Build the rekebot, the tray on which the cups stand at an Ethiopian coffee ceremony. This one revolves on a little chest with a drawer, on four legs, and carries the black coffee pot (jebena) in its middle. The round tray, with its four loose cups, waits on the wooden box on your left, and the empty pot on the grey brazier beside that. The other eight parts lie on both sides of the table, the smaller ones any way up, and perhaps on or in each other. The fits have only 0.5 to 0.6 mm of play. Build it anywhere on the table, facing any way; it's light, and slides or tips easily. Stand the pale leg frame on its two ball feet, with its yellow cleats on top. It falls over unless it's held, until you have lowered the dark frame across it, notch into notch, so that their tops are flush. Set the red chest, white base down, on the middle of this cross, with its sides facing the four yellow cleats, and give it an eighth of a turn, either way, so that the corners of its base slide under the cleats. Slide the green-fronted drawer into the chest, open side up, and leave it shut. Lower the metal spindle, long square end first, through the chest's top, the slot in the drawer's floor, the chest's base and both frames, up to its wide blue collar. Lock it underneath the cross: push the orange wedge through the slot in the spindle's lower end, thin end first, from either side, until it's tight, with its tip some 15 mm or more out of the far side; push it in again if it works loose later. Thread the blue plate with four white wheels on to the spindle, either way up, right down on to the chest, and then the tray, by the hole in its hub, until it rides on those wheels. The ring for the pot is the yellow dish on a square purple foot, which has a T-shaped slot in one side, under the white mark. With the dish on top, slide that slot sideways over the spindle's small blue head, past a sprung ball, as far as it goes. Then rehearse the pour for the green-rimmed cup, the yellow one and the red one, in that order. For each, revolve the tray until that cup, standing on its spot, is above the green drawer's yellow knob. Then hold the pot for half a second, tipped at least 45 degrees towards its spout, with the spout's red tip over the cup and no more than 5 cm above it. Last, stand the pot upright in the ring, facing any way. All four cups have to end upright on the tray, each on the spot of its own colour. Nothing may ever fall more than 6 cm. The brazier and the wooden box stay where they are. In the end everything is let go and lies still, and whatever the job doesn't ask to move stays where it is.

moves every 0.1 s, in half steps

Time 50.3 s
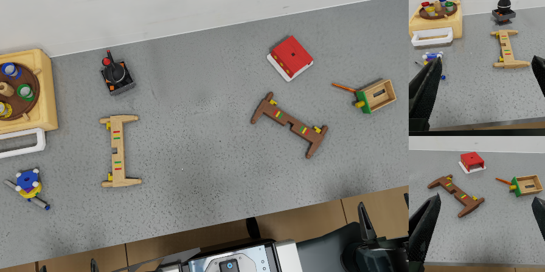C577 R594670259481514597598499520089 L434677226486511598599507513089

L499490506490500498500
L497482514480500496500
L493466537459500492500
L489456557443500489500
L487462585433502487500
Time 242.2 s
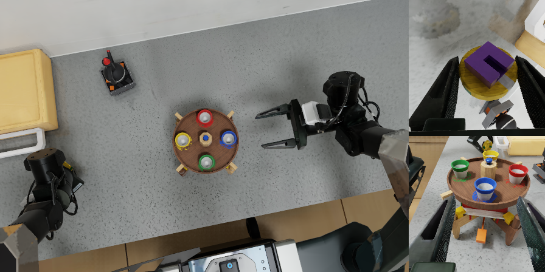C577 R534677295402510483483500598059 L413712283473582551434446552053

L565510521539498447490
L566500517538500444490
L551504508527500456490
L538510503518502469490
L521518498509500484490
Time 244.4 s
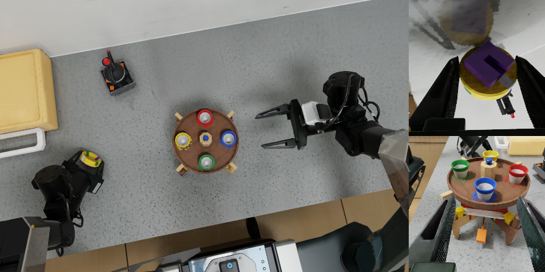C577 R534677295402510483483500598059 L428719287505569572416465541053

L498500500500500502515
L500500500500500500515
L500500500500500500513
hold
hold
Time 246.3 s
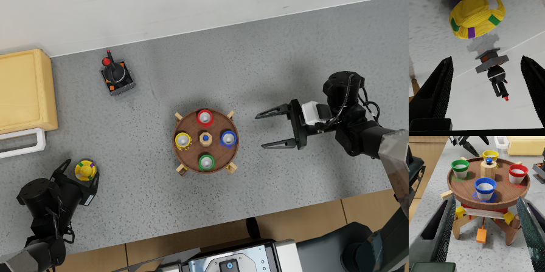C577 R534677295402510483483500598059 L427708279504569572416464540067

hold
hold
R491502492496506491500 L502492500496504507500
R485504483489512482500 L503486505493508515500
R475506462482524468489 L505472507488516532500
R469506449480534459489 L507464507481522543500
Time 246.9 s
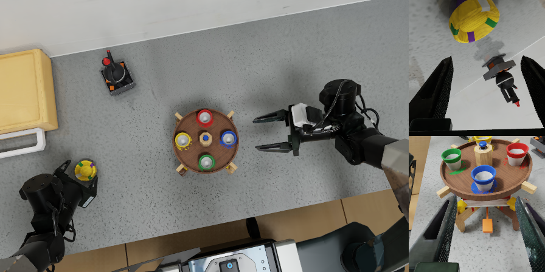C577 R531681293404527496500514599053 L426707278498577564425456550067

R466502436481540462485 L509474504478528551505
R466498434486546469491 L510492502475532554505
R466496434489548482488 L511516496471536553500
R466496434492546490492 L511528498469538553500
R468500437494544499489 L511532496467538555500
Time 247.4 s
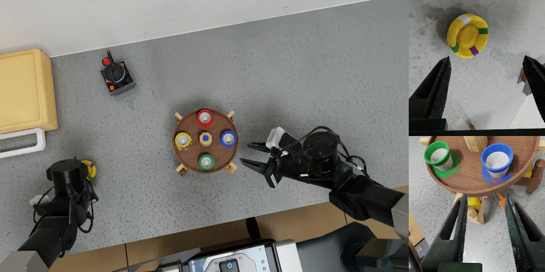C577 R526685284421551534550523583034 L426707276474583549470445578071

R469500439497542504493 L511528496467538555500
R478500449499528506494 L513520496469538553500
R480498455499514506500 L513518496467540553500
R489498475499506504500 L515512499467540553500
R494498487 L516508499467540553500
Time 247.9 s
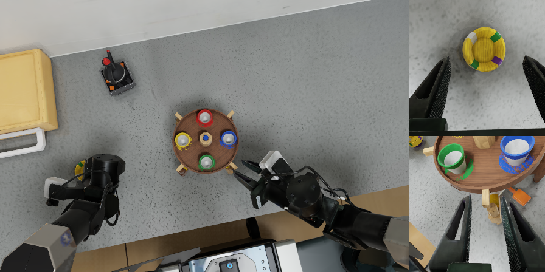C577 R522685276428549549566525571027 L427711275448577538522469593071

R497498493 L518502502470538551500
L520500502470536549500
L518498503479526535500
L516500503486516522500
L507500504494508511500
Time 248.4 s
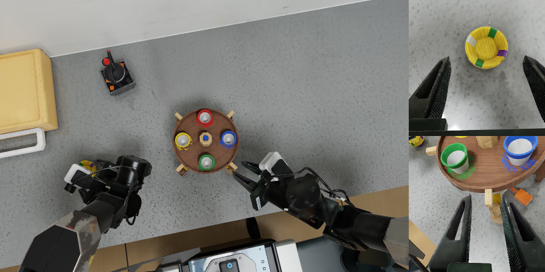C577 R522684276428549549566525571027 L430711274434565537547498588071

L505502503
hold
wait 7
L493508503
L489514504
L480526506
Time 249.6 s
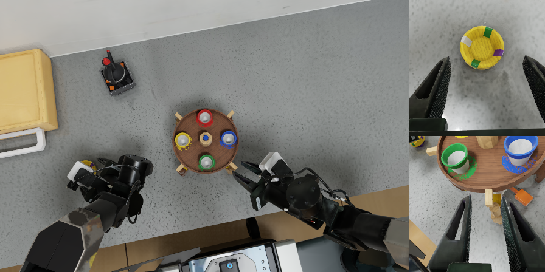C577 R522684276428549549566526571027 L430712276434564538550499587071

L476530508
L476530506
L481524504
L483518503
L485516503
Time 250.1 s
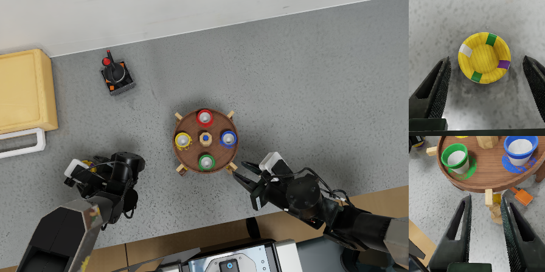C577 R522684276428549549566526571027 L426718278433564538549499587071

L487514504
L489512502
L489510502
L487510502
L489508502
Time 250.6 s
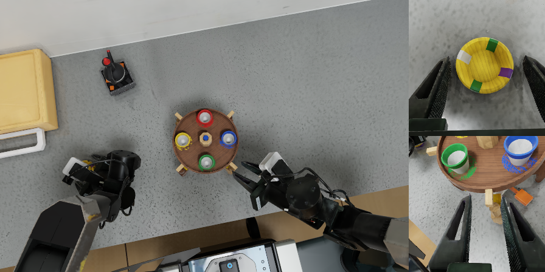C577 R522684276428549549566526571027 L424720279433564538549500587071

L492506498
L496504499498498498460
L496502497498498498460
L498500500500498500460
L498500500500500500460
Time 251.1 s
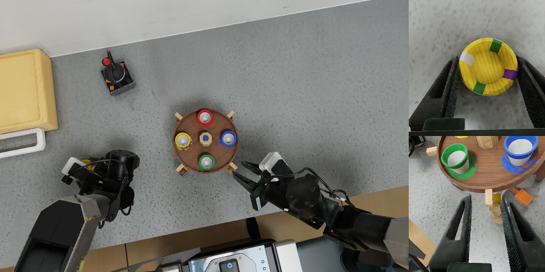C577 R522684276428549549566526571027 L423720279433564538549500587054

L498502500500500500460
L498500500500498500460
hold
hold
hold
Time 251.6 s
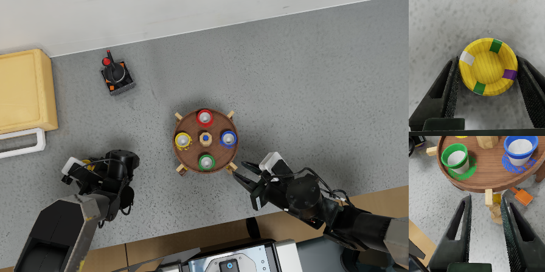C577 R522684276428549549566526571027 L423720279433565537549500587054

hold
R497510504 L502488500502500498490
R496518507498500498500 L504474503
R492528509 L515452505500508498490
R489536512 L528432514501514496490
R492534511498500498492 L561426520499530494490
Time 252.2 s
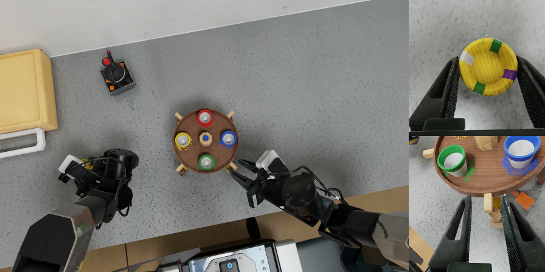C577 R520687277428548550566526571026 L426713279436567539554502584054

R495532505499500496492 L587428523498544491490
R498522502498500498485 L606428519498554489490
R500512502498500498488 L610428512500558490490
R500508500500500498491 L612426502500560492490
R500504502 L611424493500558492490
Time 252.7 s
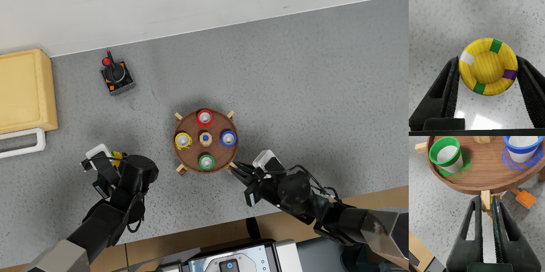C577 R520690278428549550566526570009 L450698281464573558586501551054

R500504500 L611424493502558492490
R500504500 L611424495505558493490
L612430502505554495490
L613432506505552497490
L613430506509554498490
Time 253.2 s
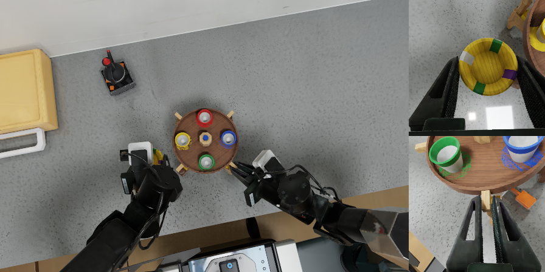C577 R520690278428548550566526570009 L476682282497573568600498506054

L612428500511554496490
L612438500511552496490
L613446506511552496490
L608476519513548498490
L602496530513544498490
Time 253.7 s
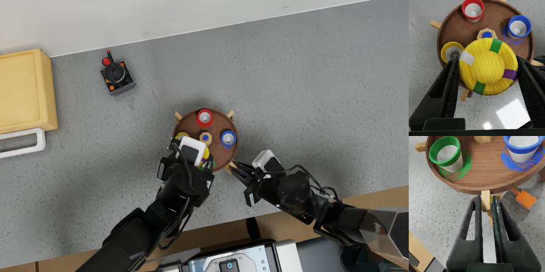C577 R519690278428548550566526571009 L501672284529567568592499462054

L568520530509530498490
L535530527506518499490
L511528516504508501490
L498522510
L498510502
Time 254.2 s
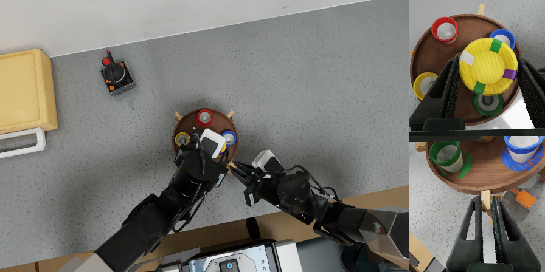C577 R519690278428549550566526571009 L508677289537565567587501451054

hold
hold
L502496500
L502496498
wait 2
L502502500
L502504500
L500506502
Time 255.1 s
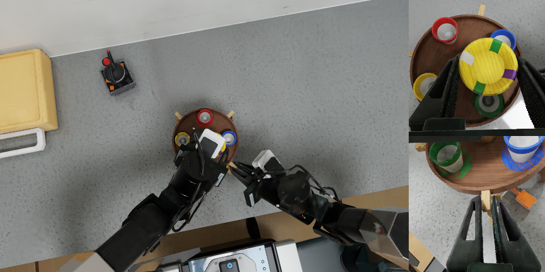C577 R519690278428549550566526571009 L508678289537564567587501451054

L497508505
L492506509
L489504512
L489500514
L489500516
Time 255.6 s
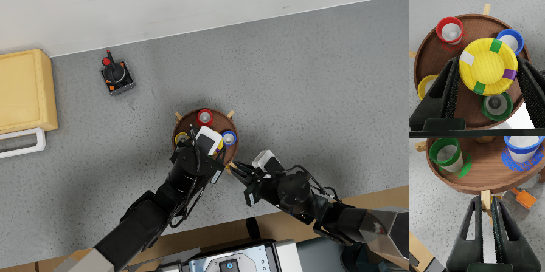C577 R519690278428549550566526571009 L507679290538565566587500450054

L489500516
L486500518
L484500521
L481500525
L478500526
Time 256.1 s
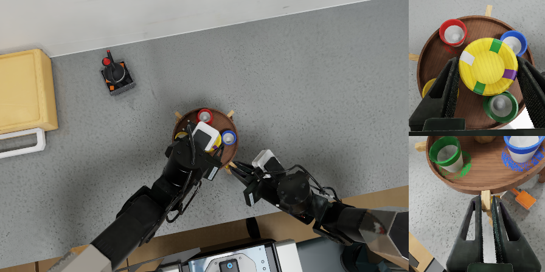C577 R519690278428548550566526570009 L506679292540565565586499448054

L479500524
L484496517
L489494512502494500490
L493494507502494500490
L495496505
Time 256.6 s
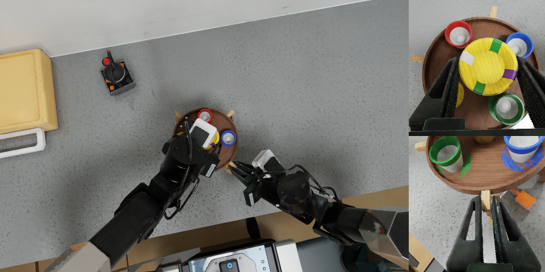C577 R519690278428548550566526570009 L505679293539565565586500449054

L495496505
L495496505
L495496505
L495496505
L495498503
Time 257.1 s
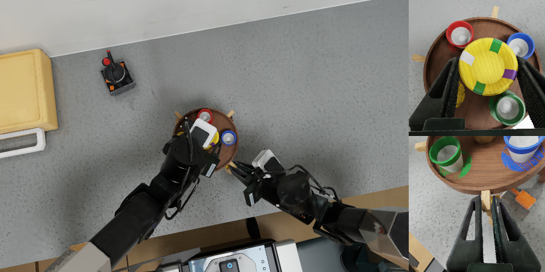C577 R519690278428548550566526570009 L505679293538565566586500450054

L497498504
L497498504
hold
hold
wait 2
L500500500500500500514
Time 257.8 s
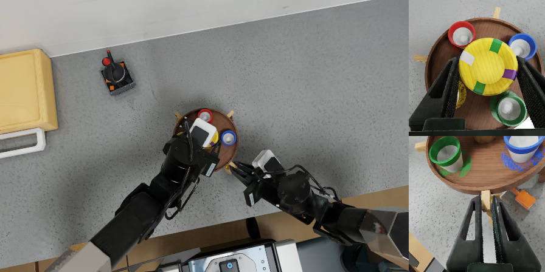C577 R519690278428548550566526570009 L504679294537565566587501450054

L500500500500500500513
L500500500500500500511
L505502493
L505502493
L505502495
L503504496
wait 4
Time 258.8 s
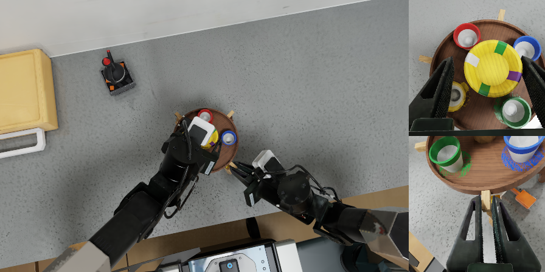C577 R519690278428548550566526571009 L503678295536565567587501452065

R500496502500500500506 L497492493
R500494502500500502506 L494484487
R502482498502500502513 L485466475
R500466498503500505510 L476450465
R503452496506502501508 L458448486509490496500
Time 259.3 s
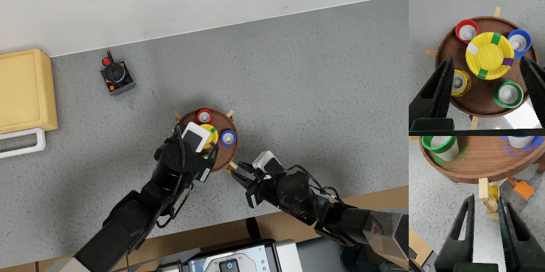C577 R522691277431553549567524570022 L501672290537564567587501451065

R503436496512504500500 L443454509514484493500
R497446495523508486500 L425474540520476494493
R493460493532510472500 L410486562525468495493
R484474489540510461500 L406508573525466495491
R480484488543510456500 L408526574524466494495
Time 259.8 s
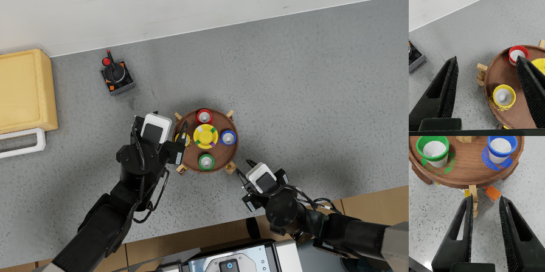C577 R524685277452554569577487563024 L483666302524546585596502472056

R476492487543506456500 L406540573523466496493
R476496487541504457500 L407556567521466498495
R478498489530504471500 L408560565521468498494
R480500490520502482500 L412562564523468498500
R485496495509500494500 L414572565520468500494
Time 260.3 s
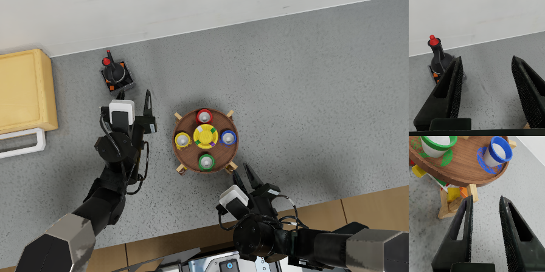C577 R522685276472545585570449551024 L463675319501524597600501499047

R486494497 L421580562518470502500
R490490500 L422582552516472501495
R492488500 L422578544516474501500
R492488500 L438560526512480500500
R492488500 L454544515508484500500
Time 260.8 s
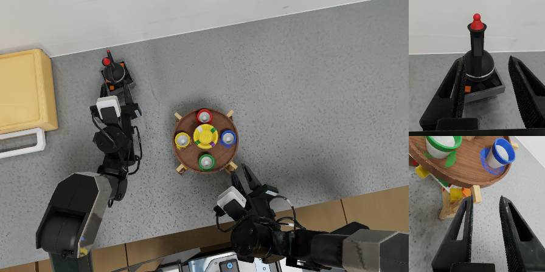C577 R521685275471544585570449550024 L447692329481512598598500519042

R496490501 L478522508504492501500
R498494502 L491502504
L494498501
L494496501
L494498501
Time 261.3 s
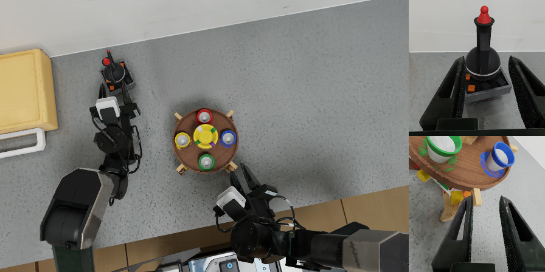C577 R521684276471544585570449550024 L446694329480511597598500521042

L494498501
L496498501
hold
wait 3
R499508504 L498502510
R500514508 L498506520500502500500
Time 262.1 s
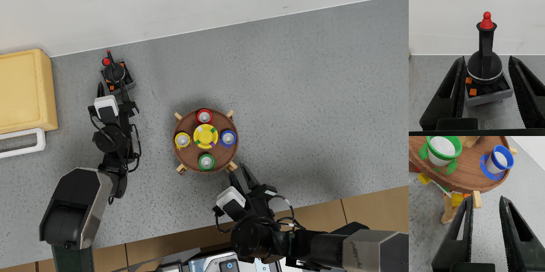C577 R520684276470543585571450550024 L445692331479508597598499521042

R500524510 L495508536502504500500
R500530512 L494516542
R500528510 L493516537500502500500
R500524508 L496512532
R501518506 L497510526
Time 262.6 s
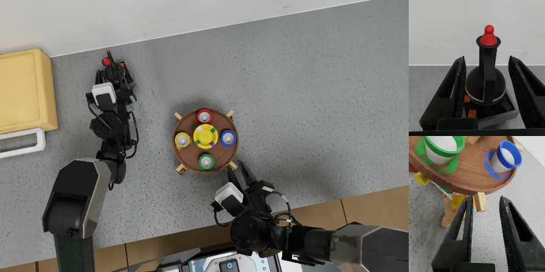C577 R520688278470543585571450550024 L443693339480507598598499520042

R501516504 L498508522498502500500
R501514504 L498508518
R502512502 L497506516
R502510502498500498491 L499508514
R502508500498500498491 L499508514
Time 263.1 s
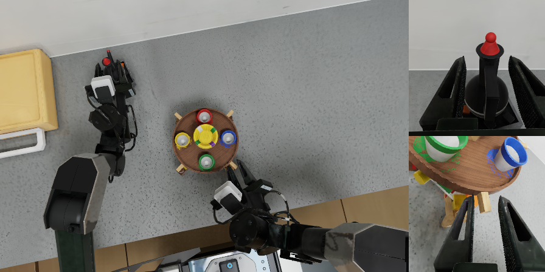C577 R520690279470543585571450550020 L443693343480507598598499520042

R502506502498500498494 L500508512
R502504500498500498495 L500508508
L501506504
L502506502498502500460
L502506500500502500460
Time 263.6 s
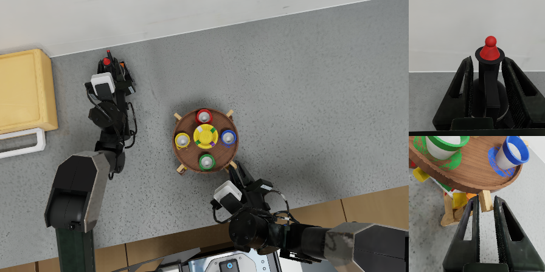C577 R520690279471544585570449550013 L442694345481507598598499519023

L502506500498502500472
L502508500498502500483
L502506500498502500483
L500506500498500500483
L500506500
L500504500
L500504500
L500504500
L500504498
hold
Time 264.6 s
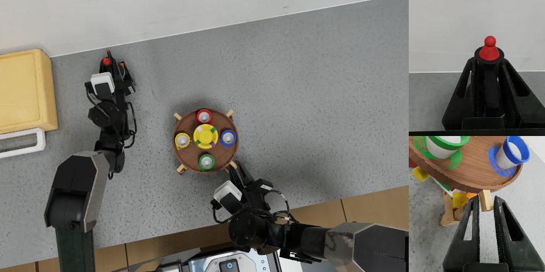C577 R520690279471544585570449550013 L442694345481507598598499519018

hold
L504486501
L506472499502500500490
L513446494500506502490
L518424491500510502490
L536402474495522507490
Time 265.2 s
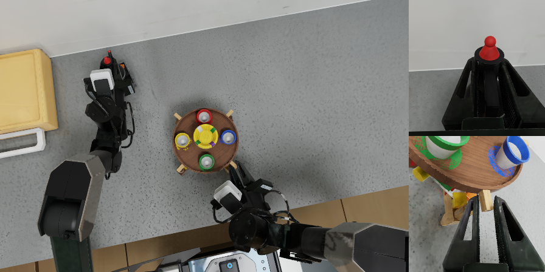C577 R520690279471544585570449550013 L444690343486515598599503514018

L551390461493532513490
L556392442491538513490
L557402430489540512490
L557416419487542512490
L559422416487544512490
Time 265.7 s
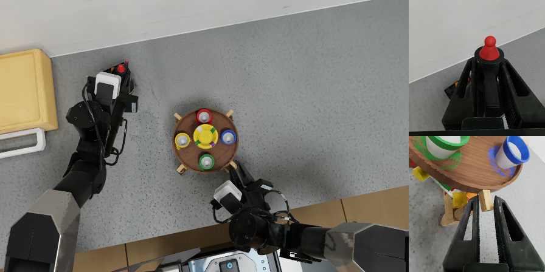C577 R520690279471544585570449550013 L458674328518531594596513477018

L563428417487548512490
L569430420490552510490
L567430419493550507490
L561430416493548505490
L562440412494548501490
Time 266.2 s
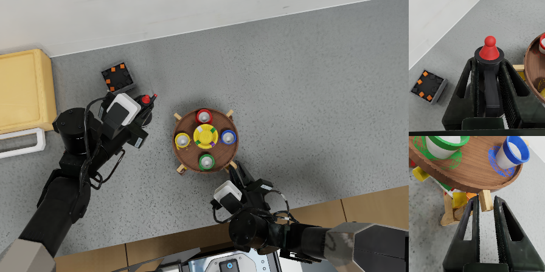C577 R520690279471544585570449550013 L474664307552547571576512436018

L562446414494548499490
L566464413495550497490
L570474416493550495490
L568480416493548493490
L563476417494548491490
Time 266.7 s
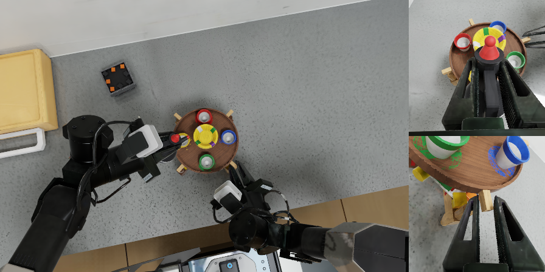C577 R520690279471544585570449550013 L490661285578550537542501409018

L545476438498536491490
L529476459502522492490
L514482482503510495490
L507486493505504497490
L502486500507502497490
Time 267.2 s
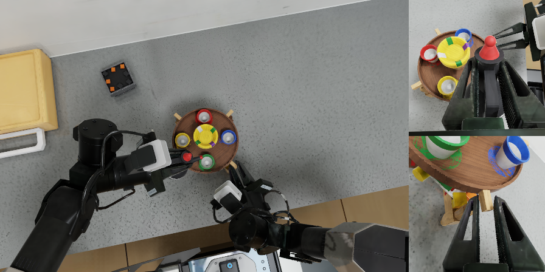C577 R520690279471544585570449550013 L495660278584549524529497404018

L502486500507502497490
L502486500506500499490
L502486500
L502488500
L502492500
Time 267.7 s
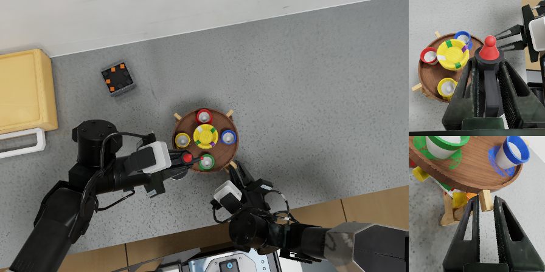C577 R520690279471544585570449550013 L495658278584548524528498404018

L502496502
hold
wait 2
L504506503496500507490
L505514505495500515490
L515522505490500529490
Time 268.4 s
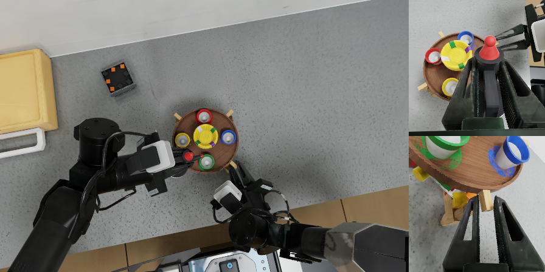C577 R520690279471544585570449550013 L496658278580554525529501404018

L522534504486500542490
L528534502484502548490
L530534504484502548490
L528530503486502542490
L524528505487502534490
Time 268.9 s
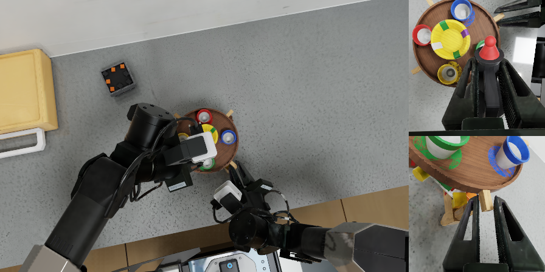C577 R520690279471544585570449550013 L500665279553583518530501405018

L516518503492502521490
L510512502496500509490
L502508500
hold
L498504500
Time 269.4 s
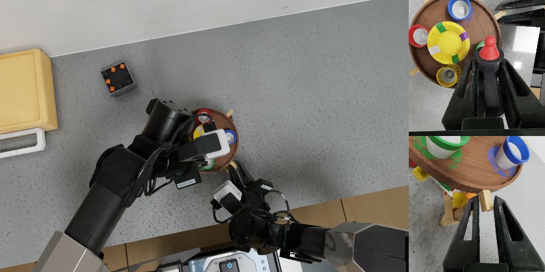C577 R520690279471544585570449550013 L502667280548587516529501404018

L498506498
L498506500
L498504500
hold
L494496499502500492490
L488488498505500483490
L477476493511500463490
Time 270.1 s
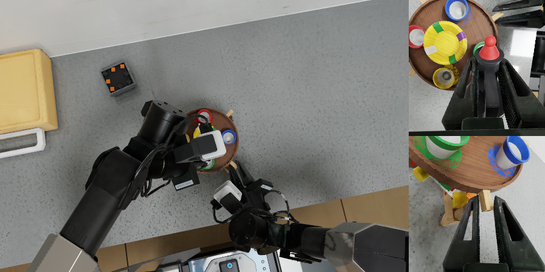C577 R520690279471544585570449550013 L502667279555582516529499404018

L467466489518500451490
R500498500502498500500 L462468486519496447490
R500494500502496502500 L466470487517496446490
R503496505500488502500 L473480491512498462490
R508496510500480500500 L481490494509498475490
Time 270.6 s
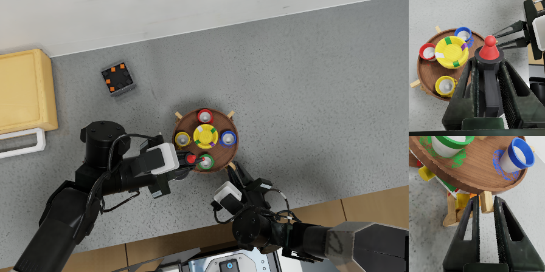C577 R519691279465544582566449556013 L496660277582551525529500404018

R518494524502468500500 L490494498505498487490
R526494534502458502500 L494496499
R535494548502452502500 L498496500
R539494559502450502500
R535494568502450502500
